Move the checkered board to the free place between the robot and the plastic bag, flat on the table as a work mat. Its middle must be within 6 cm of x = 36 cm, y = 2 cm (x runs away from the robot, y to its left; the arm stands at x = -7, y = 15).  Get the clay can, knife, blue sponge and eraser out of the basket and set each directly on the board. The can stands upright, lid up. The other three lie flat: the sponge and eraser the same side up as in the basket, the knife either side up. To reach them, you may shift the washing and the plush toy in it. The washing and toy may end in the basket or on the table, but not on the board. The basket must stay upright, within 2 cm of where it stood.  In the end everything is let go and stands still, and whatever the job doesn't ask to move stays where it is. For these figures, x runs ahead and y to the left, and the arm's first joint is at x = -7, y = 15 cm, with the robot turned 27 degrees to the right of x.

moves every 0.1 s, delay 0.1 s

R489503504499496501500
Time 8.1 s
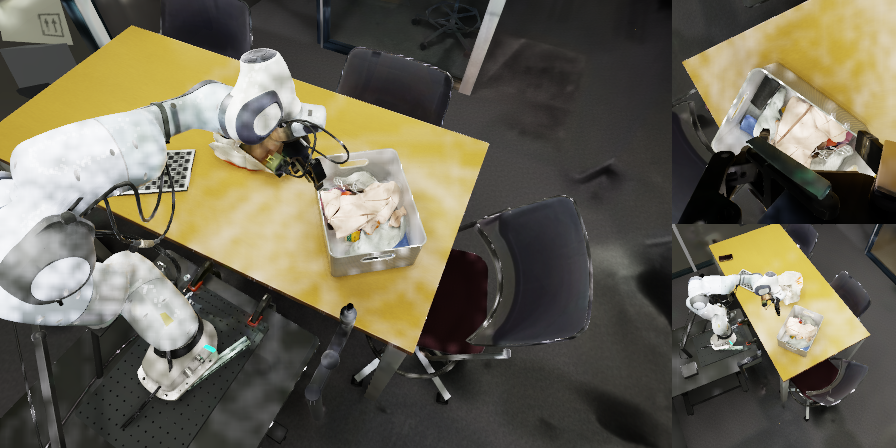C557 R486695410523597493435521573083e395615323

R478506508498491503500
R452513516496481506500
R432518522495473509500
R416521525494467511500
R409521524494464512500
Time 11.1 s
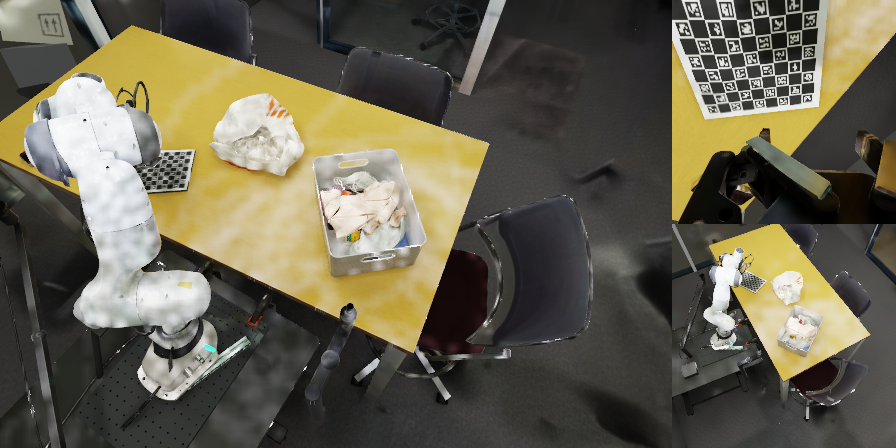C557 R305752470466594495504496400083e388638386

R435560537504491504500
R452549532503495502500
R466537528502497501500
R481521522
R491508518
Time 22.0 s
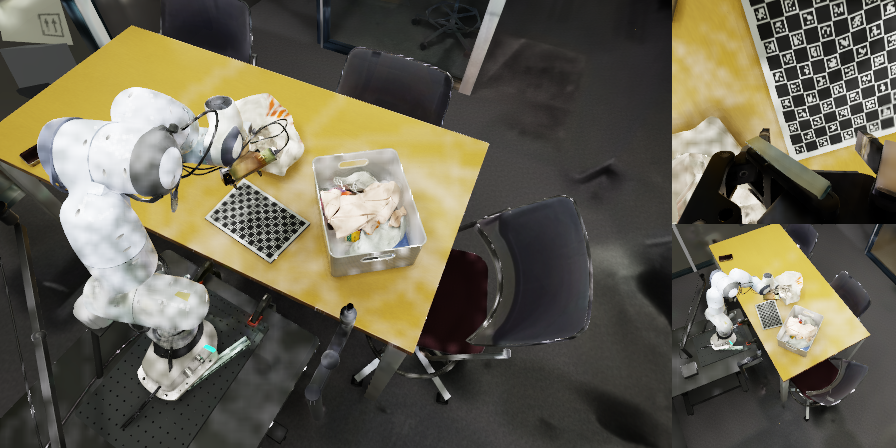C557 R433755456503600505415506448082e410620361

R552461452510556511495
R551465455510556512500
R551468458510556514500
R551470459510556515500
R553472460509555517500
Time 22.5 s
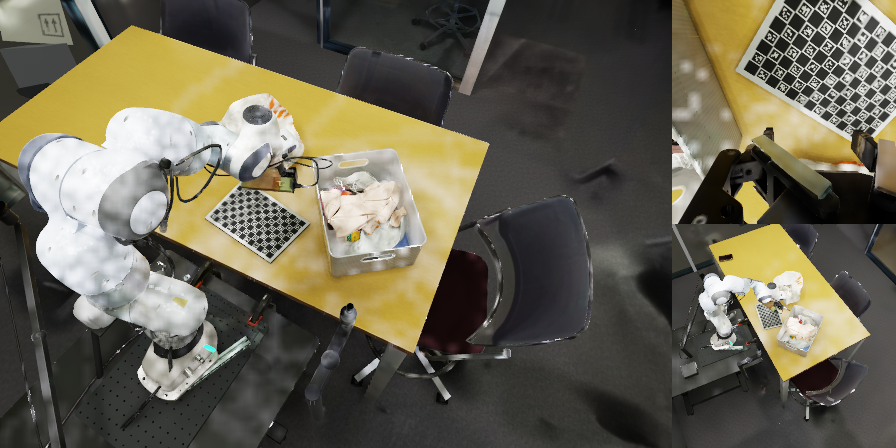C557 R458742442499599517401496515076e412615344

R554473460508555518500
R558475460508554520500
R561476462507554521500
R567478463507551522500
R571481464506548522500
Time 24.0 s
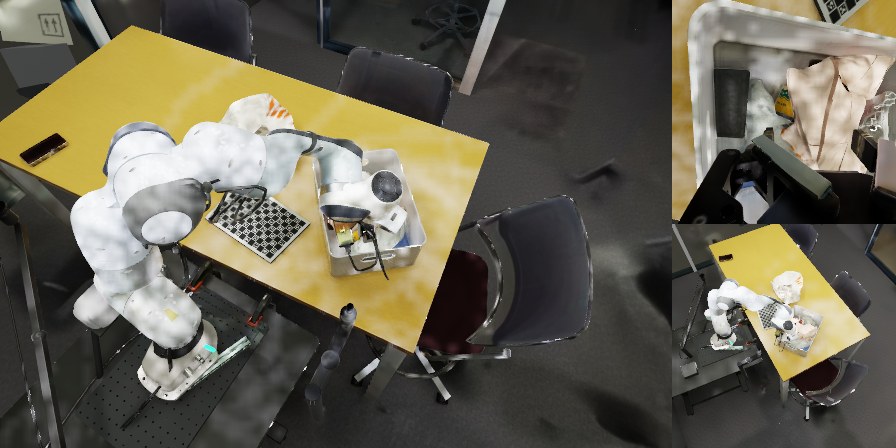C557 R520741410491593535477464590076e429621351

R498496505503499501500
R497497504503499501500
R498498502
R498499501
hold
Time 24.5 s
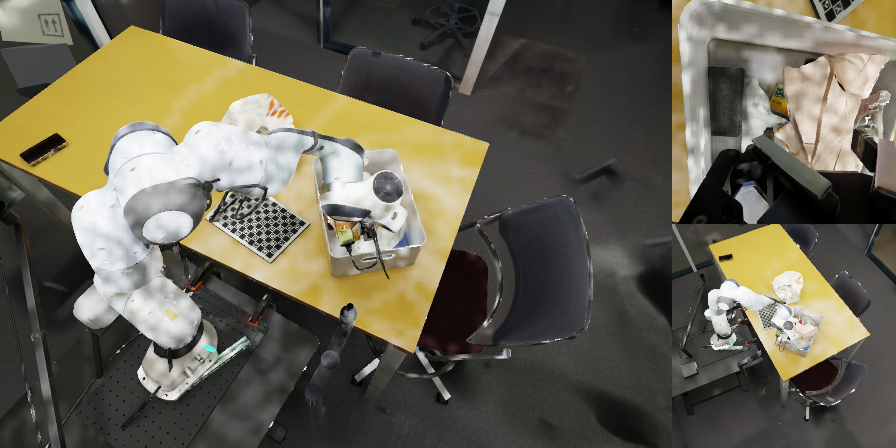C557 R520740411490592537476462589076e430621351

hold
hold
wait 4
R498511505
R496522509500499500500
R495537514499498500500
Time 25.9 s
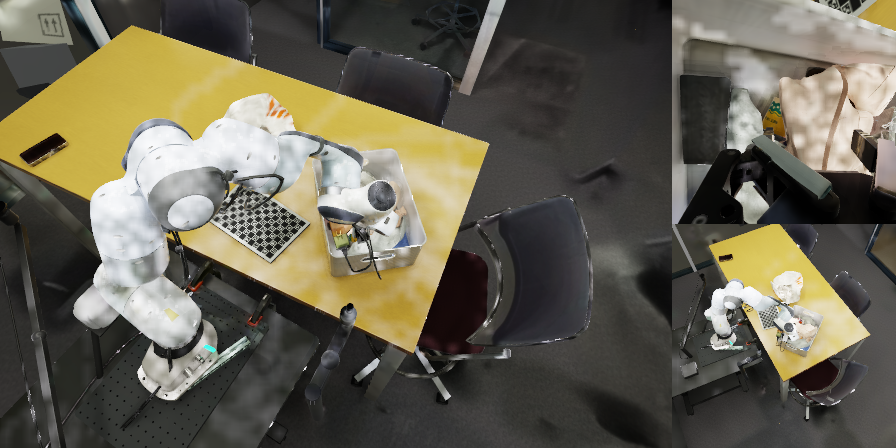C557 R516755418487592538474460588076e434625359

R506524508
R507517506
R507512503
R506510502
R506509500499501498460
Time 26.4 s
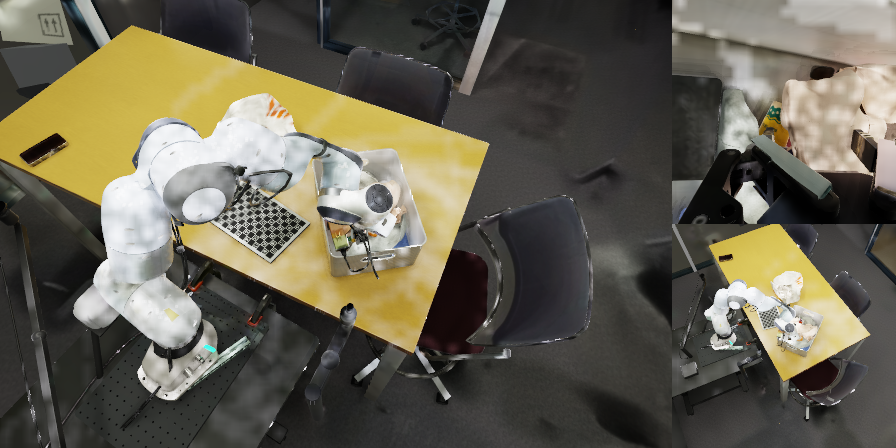C557 R516761420487592538473460588076e436628364

R506509500499501498460
R506509500499501498460
R504510498498500499460
R502513495498500499460
R501513496498500499460
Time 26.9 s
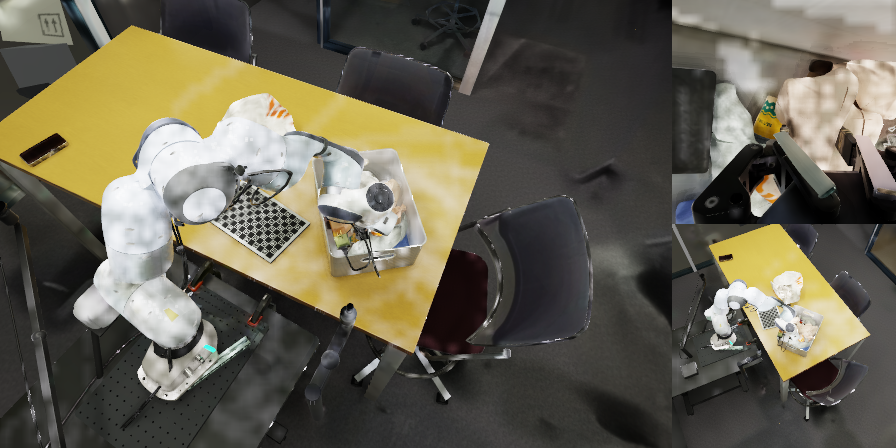C557 R517759421488591539473459587046e436628364

R500514496497500500460
R500514496497500499460
R500514496497500499460
R500514496
R500514495
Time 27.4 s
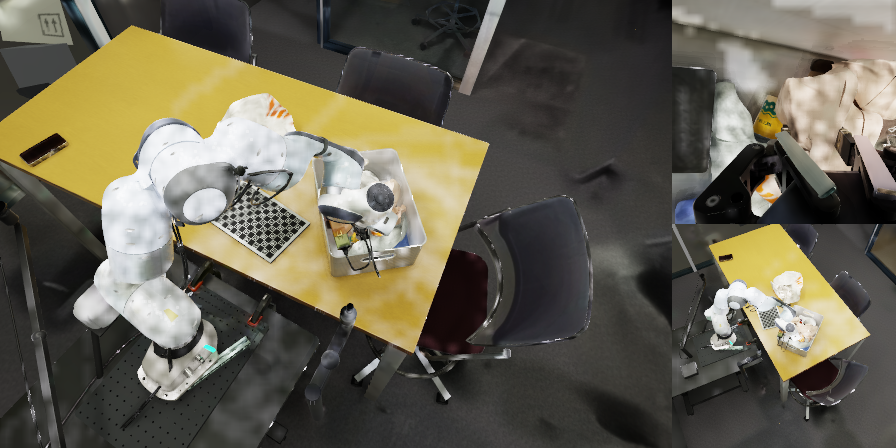C557 R517760422488591539473459587045e436628363

R500514495
R500514495
R500514495
R500514495
R500514495
R500514495
R500514495
R500514495
R500514495
R500514495
R500514495
R500514495
R500514495
R500514495
R500514495
R500514495
R500514495
R500502495
R500490495
R500469496
R501449497
R501428500
R502413502
R503404505500503501490
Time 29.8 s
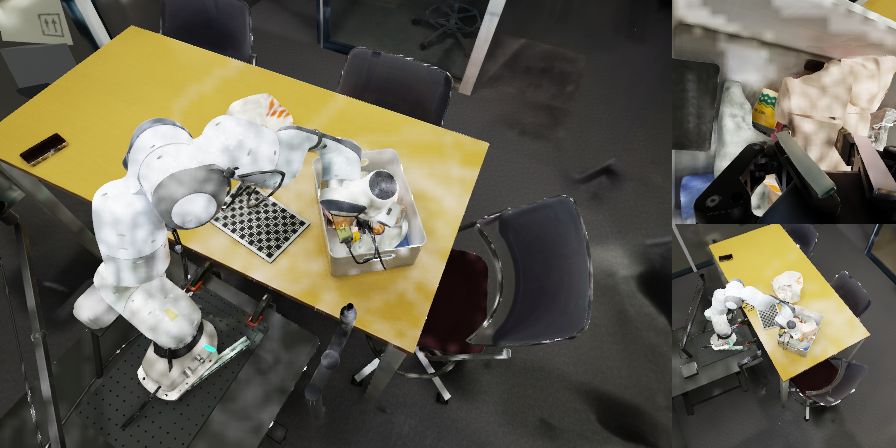C557 R518748421488592536470462587045e433625359

R503401506500503501490
R503401507500503501490
R504403508499503501490
R497406512498503501490
R492409516497502500490
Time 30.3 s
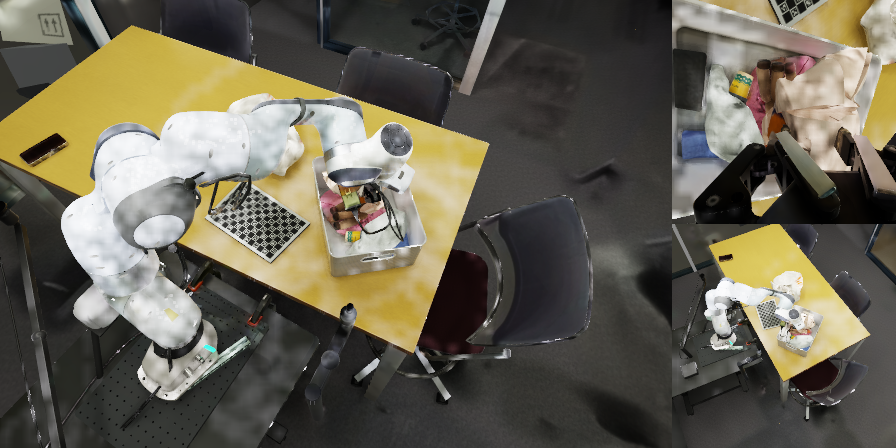C557 R521713425488592538470460587045e426619348

R469430526496500500490
R448449535495499499490
R429473542494498498490
R419487543493497498490
R415495541494497498490
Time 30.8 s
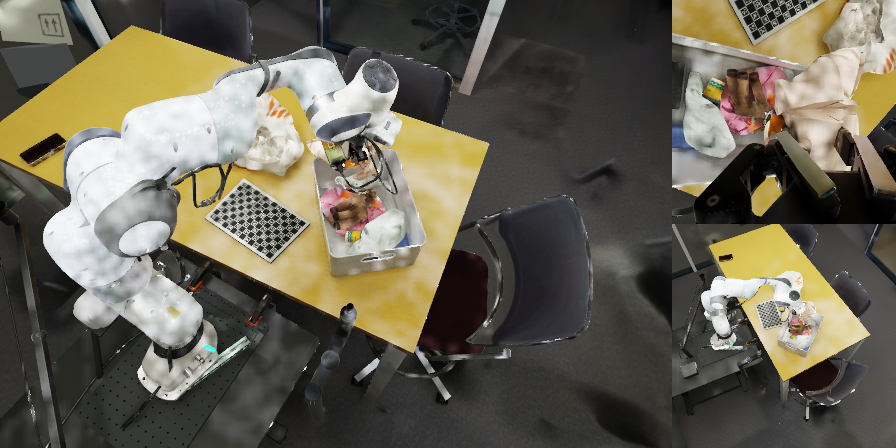C557 R506691438487593535466462586045e419616343

R417498538495498497490
R419498537496498496490
R420498537496498496490
R421497537496498496490
R422497537497498496490
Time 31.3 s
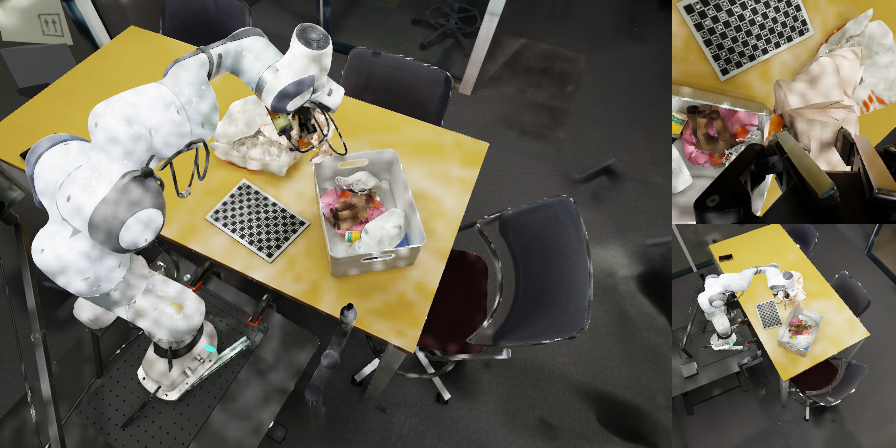C557 R473691456484595528458468585045e413615341

R422497537497498496490
R422497536498498496490
R422498536498498496490
R423499537499498497490
R423500538499498497490
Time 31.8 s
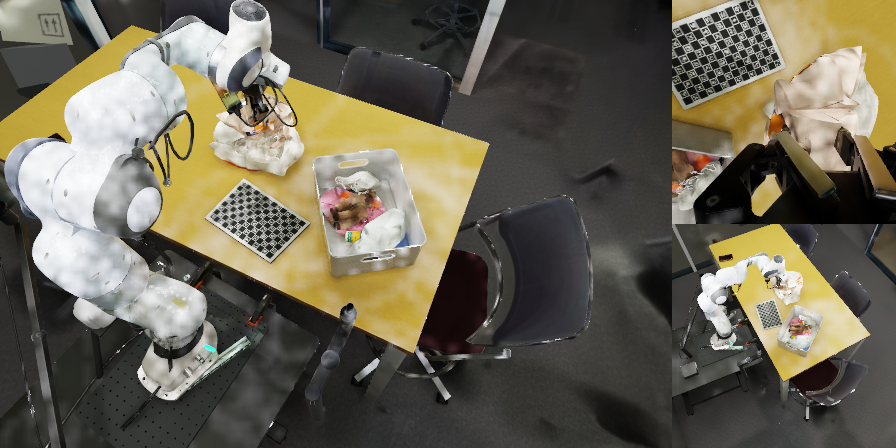C557 R440691471484596523450472582044e409615344

R423500540499498497490
R423500541500497498490
R422500541501497498490
R421500541501497499490
R420500540501497499490
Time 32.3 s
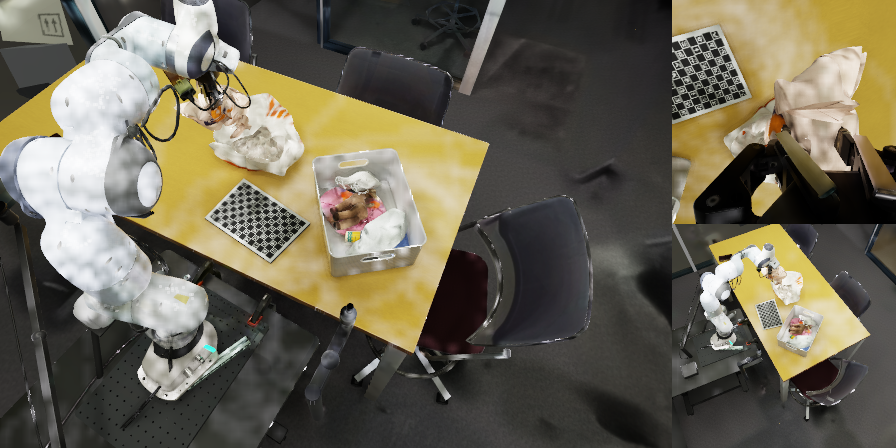C557 R407692483482596521443473578044e406616350

R418500539502497500490
R417500538503497500490
R416500536504497501490
R415500535504497501490
R414501535504497501490
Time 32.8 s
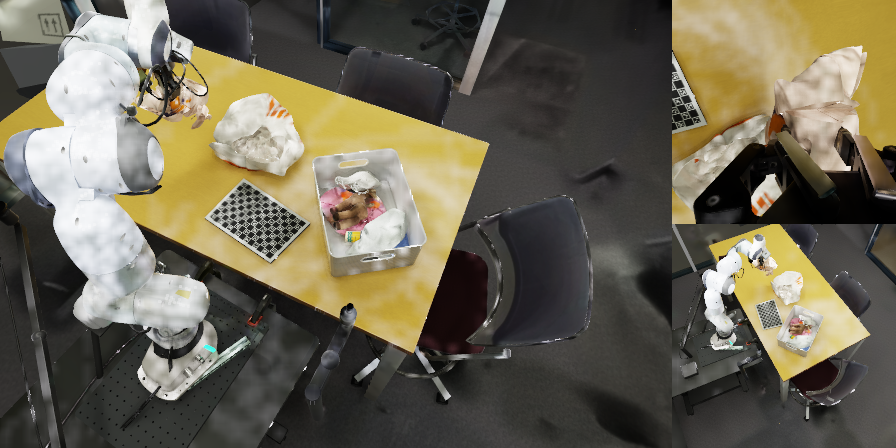C557 R374694493478595521437470572044e402619360

R413502535505497502490
R414510535505497502490
R416518535505498502490
R424534534504499502490
R431546532504499502490
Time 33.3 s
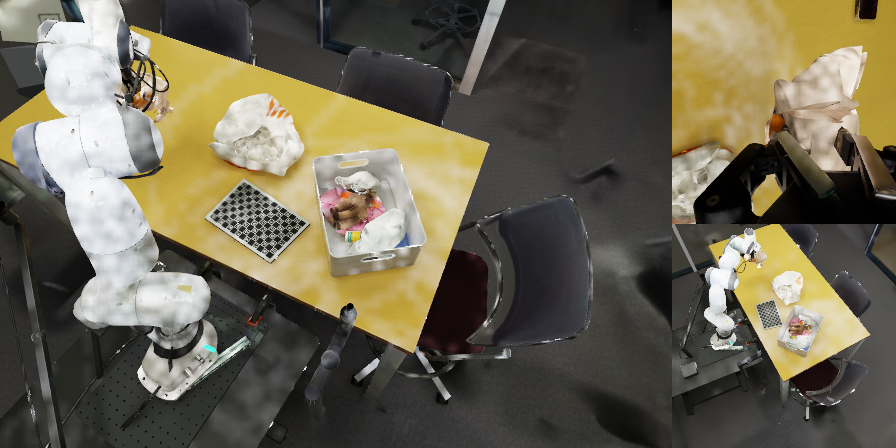C557 R344697500474594523433465565044e397624371

R445561529503500501490
R457569525503501501490
R470575521502502501490
R479576517502502500490
R486576514502503500490
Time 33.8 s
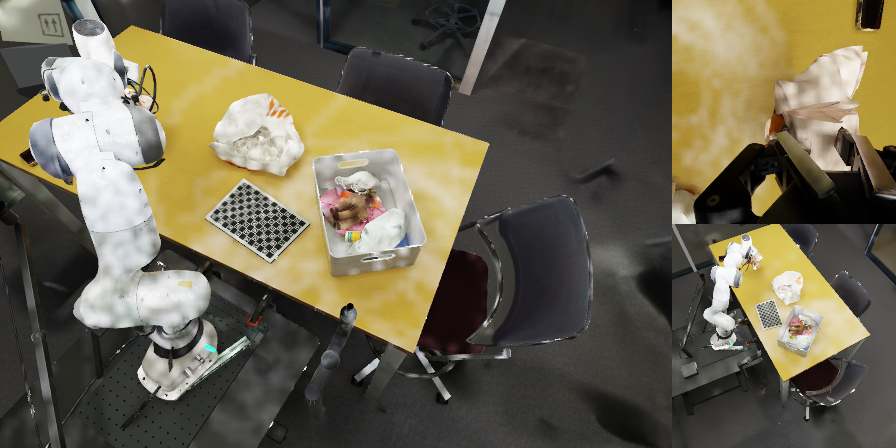C557 R323725507471593523431463562044e391637387

R489576512502503500490
R490571510502503500490
R491566508502503499490
R492554507502503499490
R492545506502503499490
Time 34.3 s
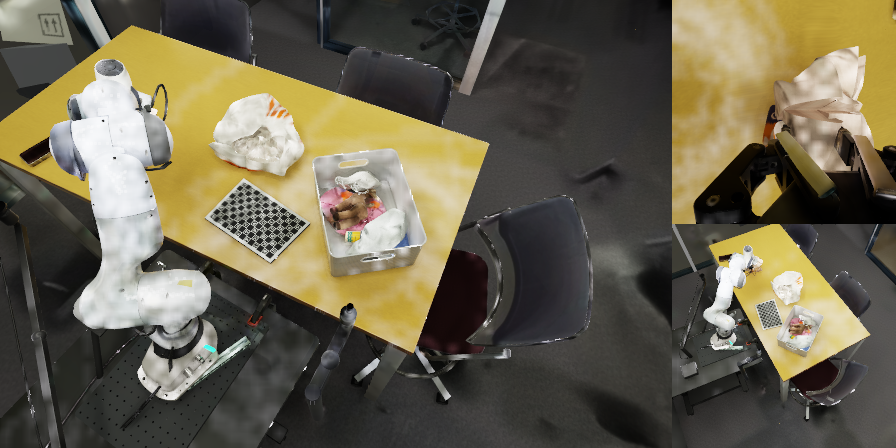C557 R319753509470592524431462562044e388649396

R496535506501503498490
R497527505501502498490
R497521502500502498526
R497518500499502498527
R497515499499502498527
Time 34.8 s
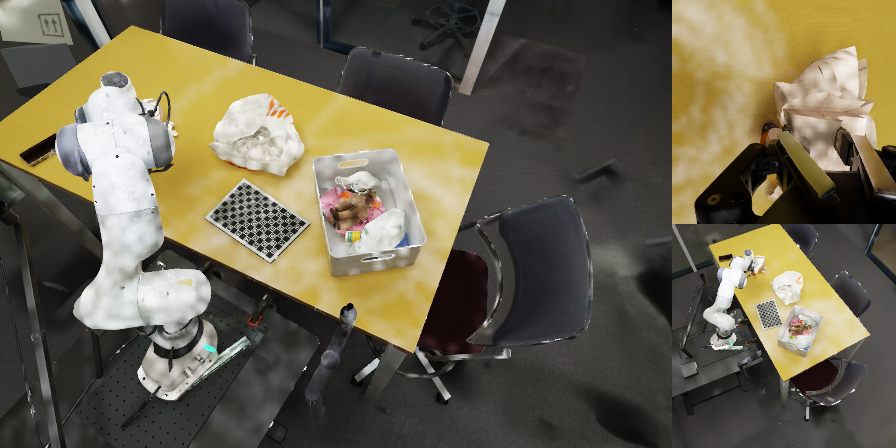C557 R319761511470592526432460561046e386654400

R497510500500502498520
R497504503501502498510
R497500504
R497499504
R498500503
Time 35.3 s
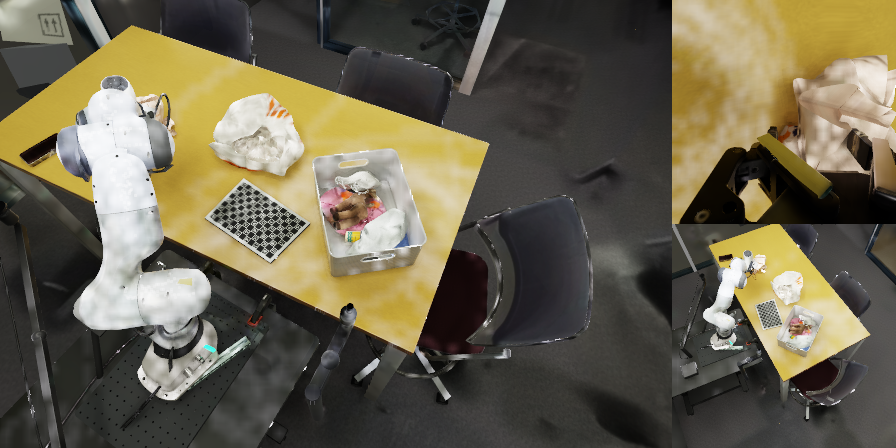C557 R318765510471592525431462562069e386655400

hold
hold
hold
hold
hold
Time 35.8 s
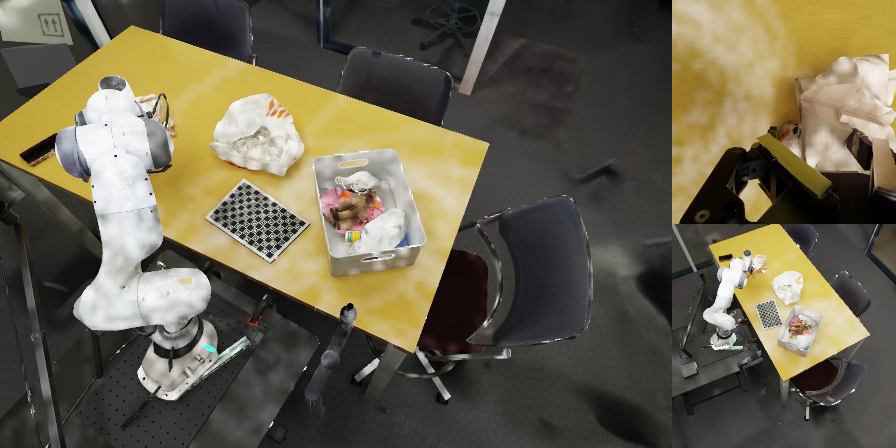C557 R318765511472592526432462562069e385656400

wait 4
R504488497
R508477495
R528459487
R548443478
R569440466497500499500
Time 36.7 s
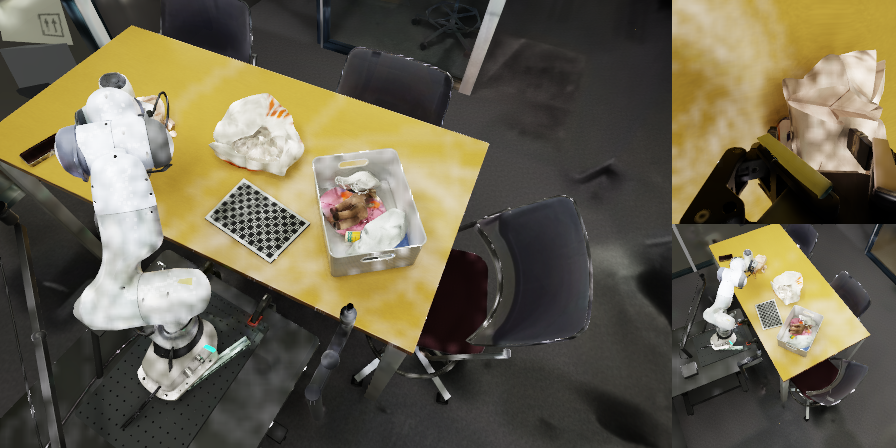C557 R321760513472592528433460562069e387653399

R582442455495498498500
R589450446492498497493
R589458442491498496493
R588465441491498495493
R586469442490498494500
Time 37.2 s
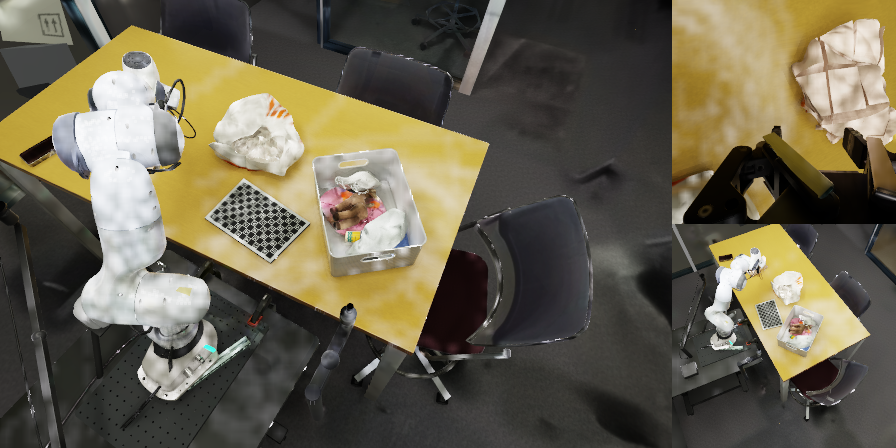C557 R351742506476594525434465566062e400636387

R585473443490498494495
R585475444490498494500
R585477446490498494494
R585479447490498494500
R585481449490499494494
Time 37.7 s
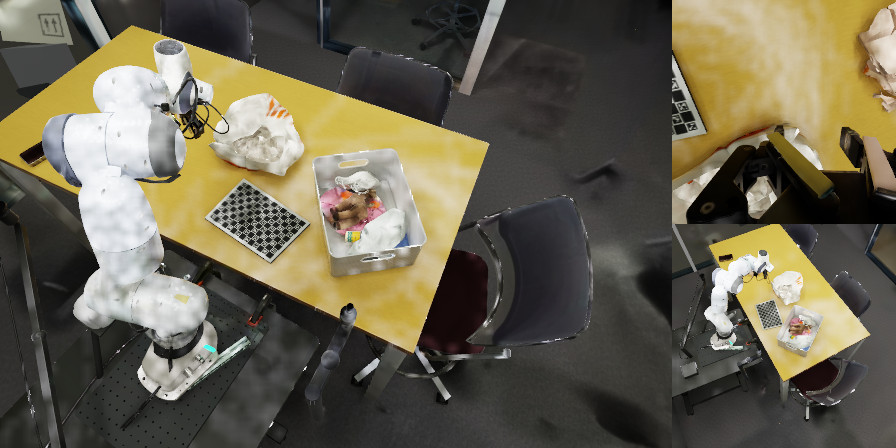C557 R386733493485598515433479571055e407626373

R584482450490499494500
R585485451489499493495
R585486452489498493500
R584488454489498493494
R584489456490498493500
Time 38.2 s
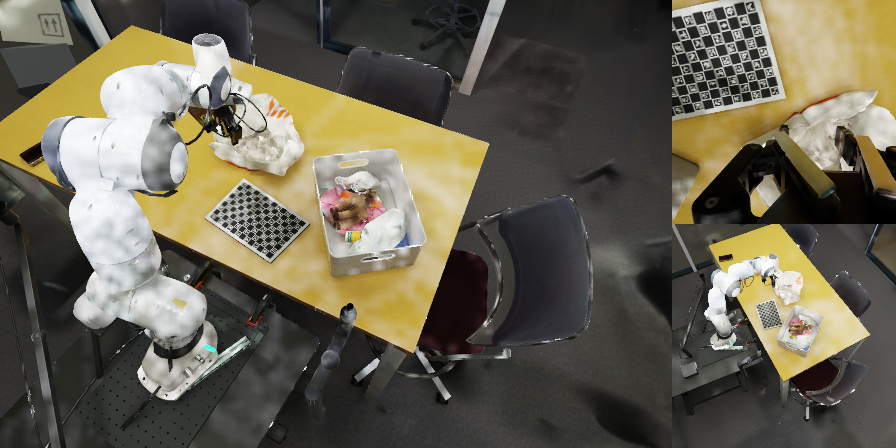C557 R421729479495600503435495575048e411622366

R584490458490498493494
R583491459490498493500
R583492461490498494500
R582494462490498494500
R583497464490498495500
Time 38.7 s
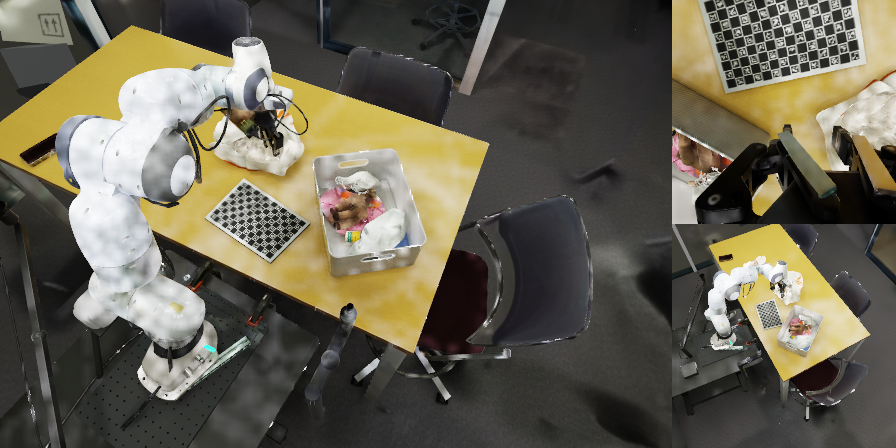C557 R456727465507599492437511577042e416622363

R583501466490498495500
R584505468490498496500
R584508469491498496500
R584512470491498497500
R584514470492498497500
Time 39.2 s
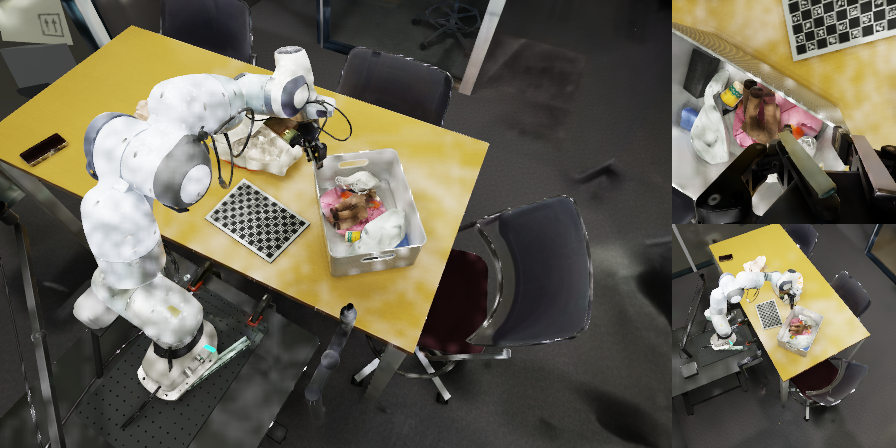C557 R491728452516597481442525577042e424624365

R583519471493498499500
R583523473495497500500
R581531475497496501500
R580539476499496502500
R566547480499496502500
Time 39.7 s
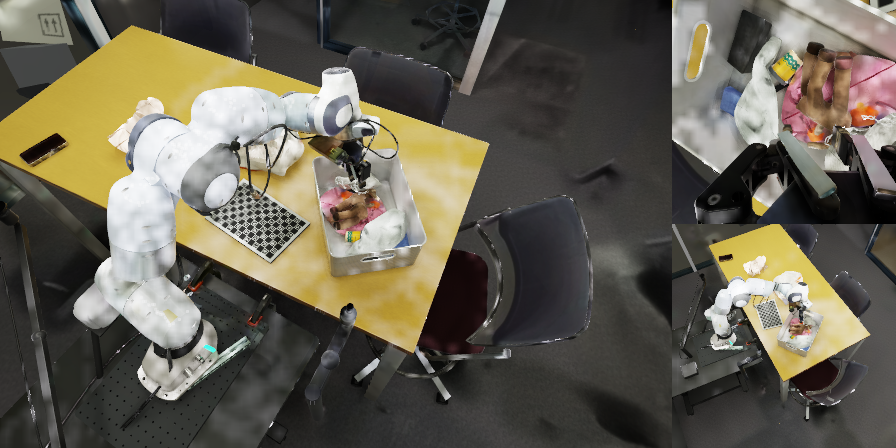C557 R523736439520595475444532577042e435632371

R554552484500496503500
R533545493500496503500
R518535499500496503500
R507519504500496502500
R502506505501496502500
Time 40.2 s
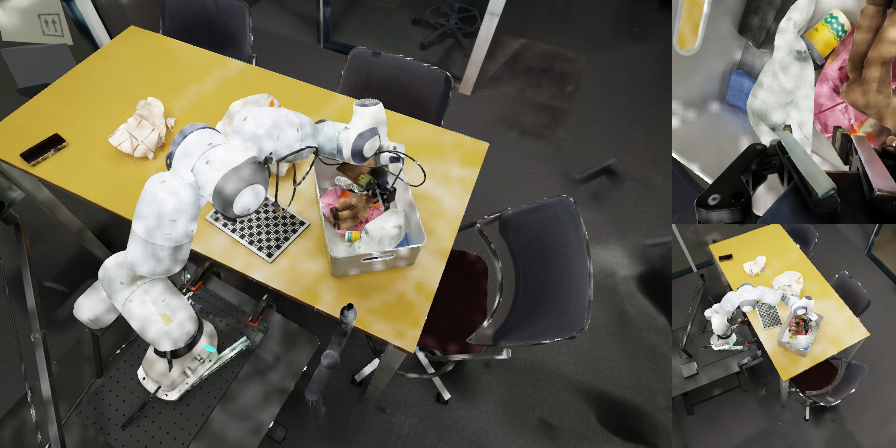C557 R540753433520594474444533576042e446642375

R500499504501496502500
R499496503501496502500
R498497502500496502500
R498498501500496502500
R497499501500497502500
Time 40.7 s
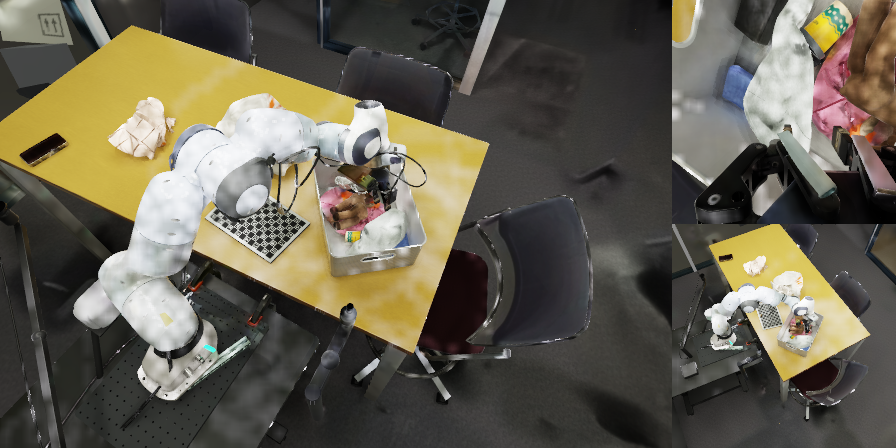C557 R541754434520594474443533575042e447643376

R497499500
R497499500
R497499500
R497499500
R497499500
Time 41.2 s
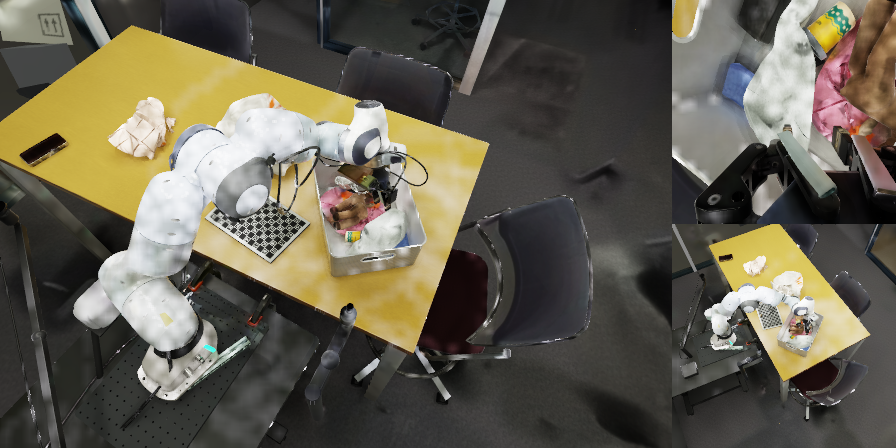C557 R541754434520595474441533574042e447643376

R498499500
R498499499
R499499499
R499499498
R499499498
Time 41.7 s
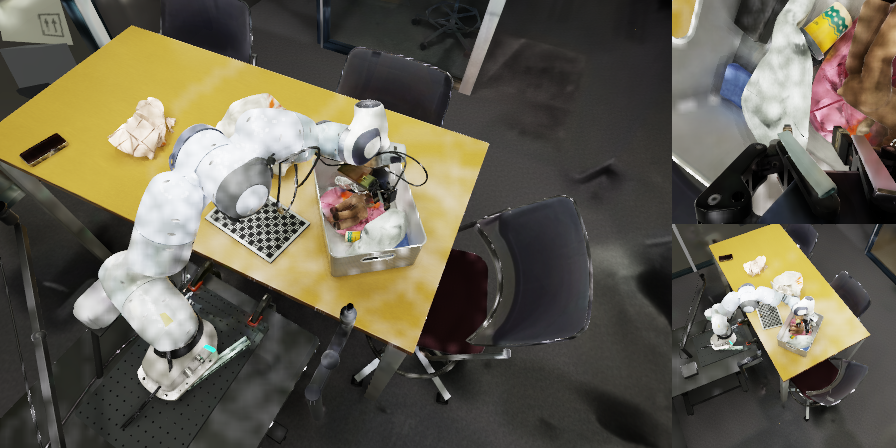C557 R540754434520595475441532574042e447643376

R499499498
R498500499
R498500499
hold
hold
hold
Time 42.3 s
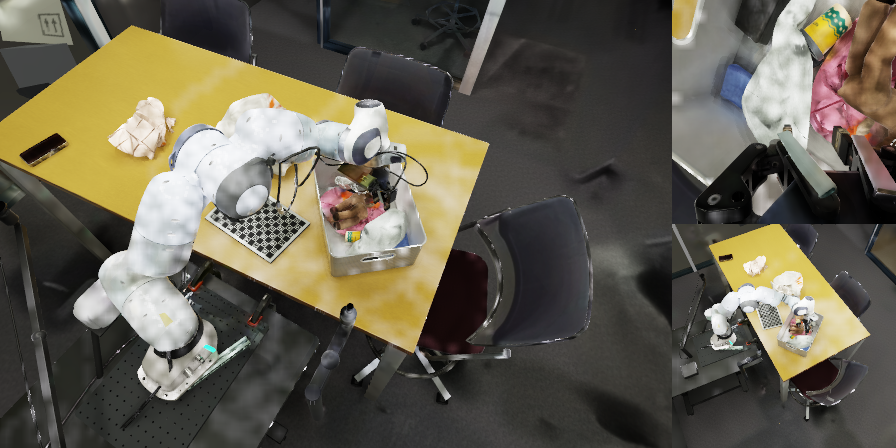C557 R540754434519595475441532574042e447643376

hold
R503508498
R505516496
R509527494
R513536494
R516539496
R516539497
R515533499
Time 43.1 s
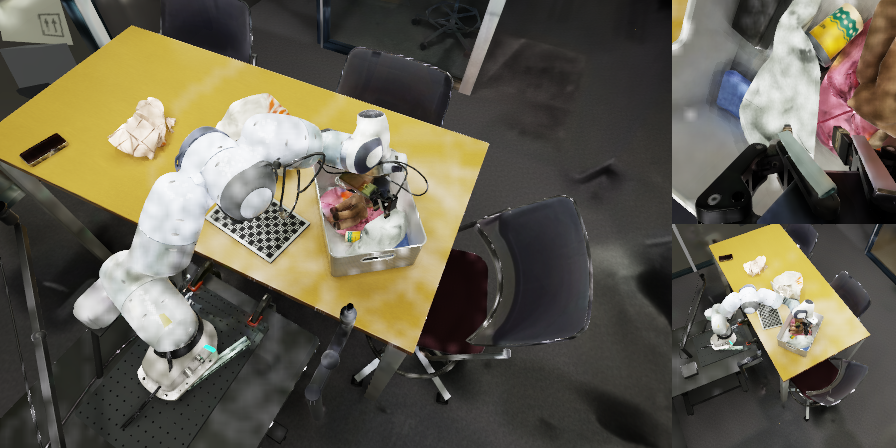C557 R541761430517595474441531575042e449645376

R514527500
R513520502
R512515503
R512511504
R511508504
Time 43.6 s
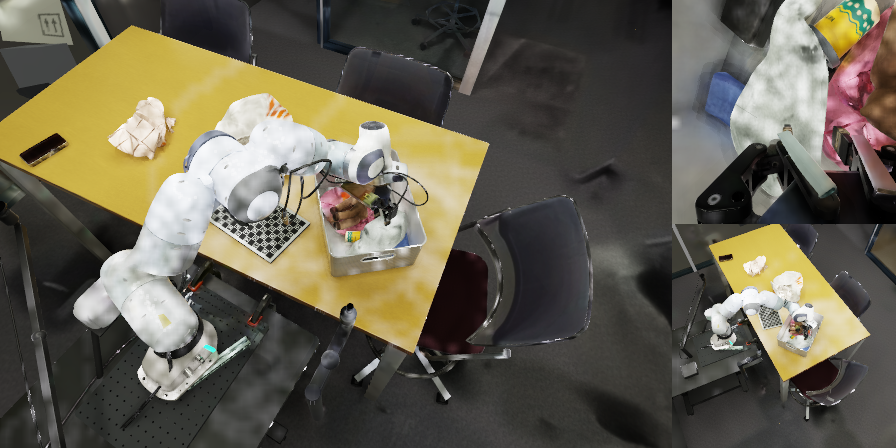C557 R542768429517595474441531575042e452648377

R511507504501499498460
R511507504501499498460
R511507504501499498461
R511507505501499498471
R509507506501499498481
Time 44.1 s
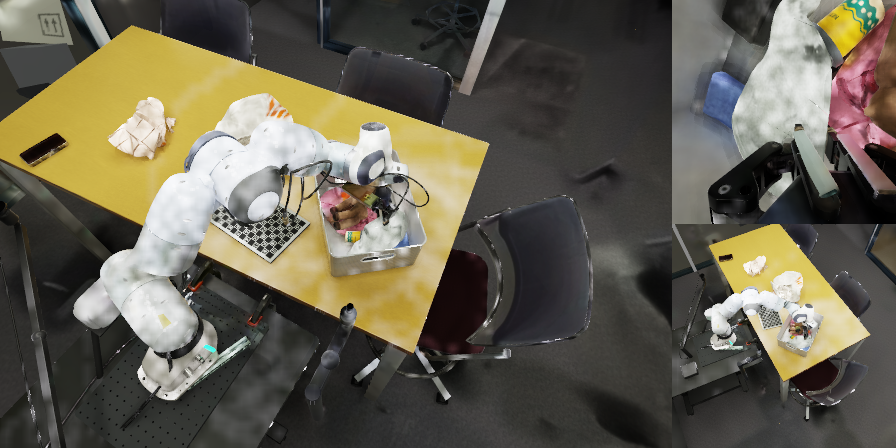C557 R543769428517595474441531575015e452649377

R507506505500499498488
R505507505500499498490
R504507504500499498491
R504506504500499498491
R504506504
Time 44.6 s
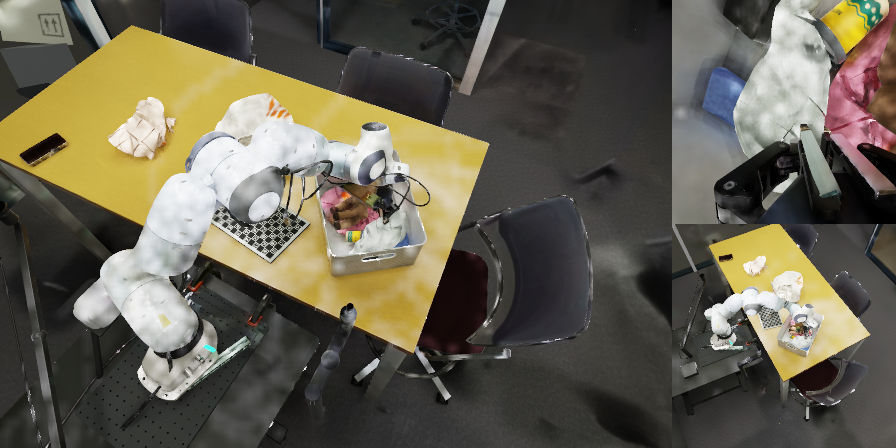C557 R544769429518595475441531574008e452649377

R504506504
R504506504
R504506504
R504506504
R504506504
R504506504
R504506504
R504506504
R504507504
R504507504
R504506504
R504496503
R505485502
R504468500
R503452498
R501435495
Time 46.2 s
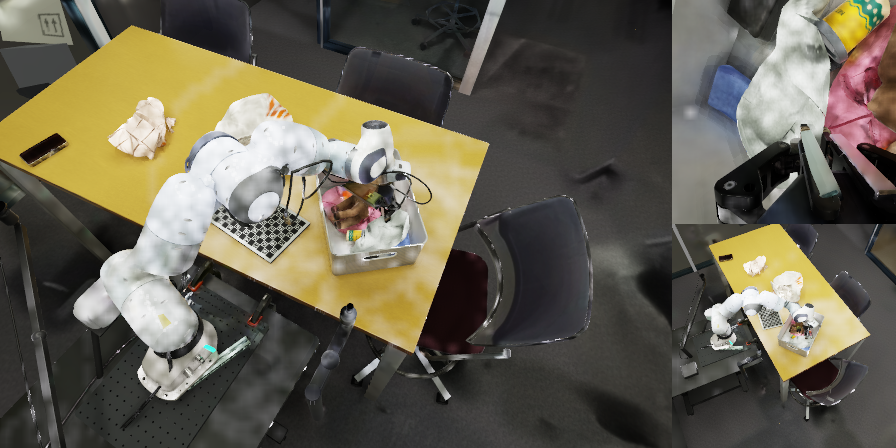C557 R545766430519595476440531574007e452648376

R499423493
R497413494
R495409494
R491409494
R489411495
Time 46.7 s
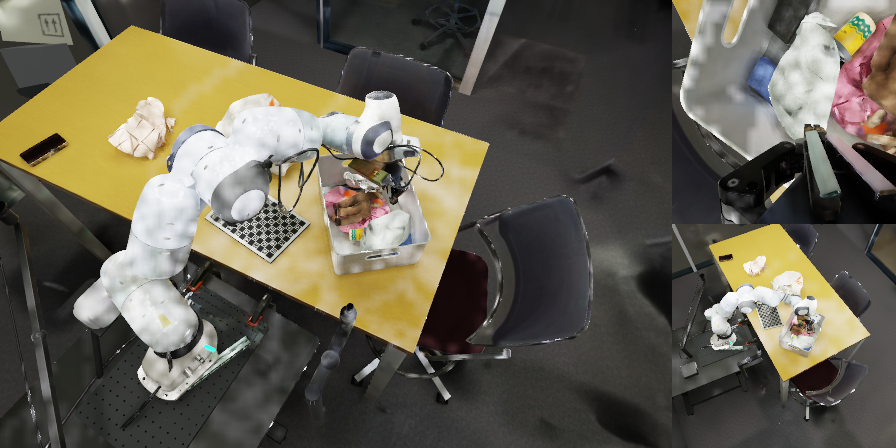C557 R548739429521595476441532574000e447640372

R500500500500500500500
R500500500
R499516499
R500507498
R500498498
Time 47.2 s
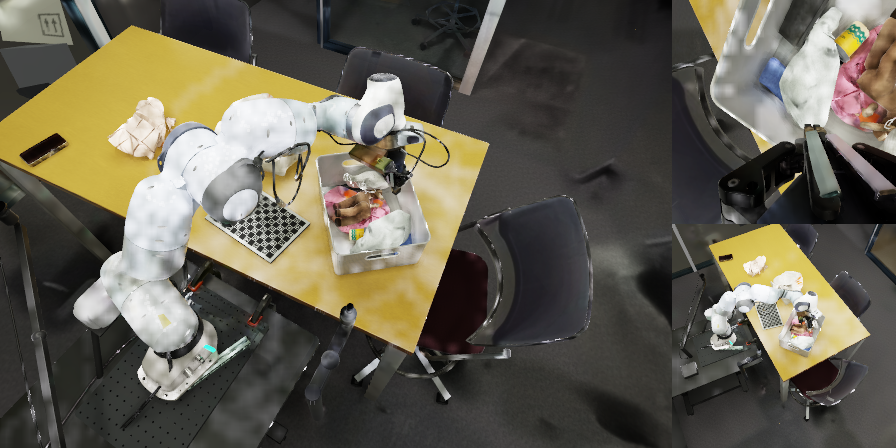C557 R548730429521595476440532573000e445637370

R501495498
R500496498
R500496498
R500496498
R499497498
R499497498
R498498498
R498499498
